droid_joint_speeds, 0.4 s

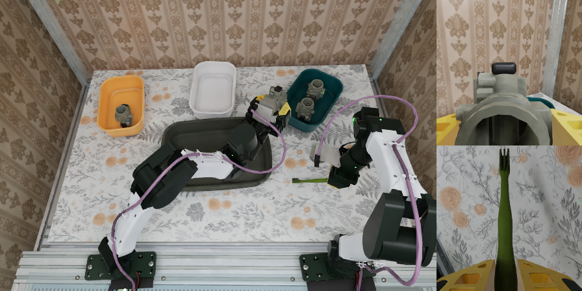R joints -13 80 62 -76 -15 -79, 213 -299 127, -3 27 -96, 93 -35 -12, 16. L joints -55 131 81 62 -21 1, 426 -150 206, 85 -51 17, -52 -85 6, 59. Camera -154 -19 956, 50 4 -86, 1 -100 -5

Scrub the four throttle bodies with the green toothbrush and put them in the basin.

[-0.23, 0.47, 0.36, 0.12, -0.47, -0.22, 1.00, -0.06, 0.17, 0.15, 0.03, 0.08, 0.05, 0.81]
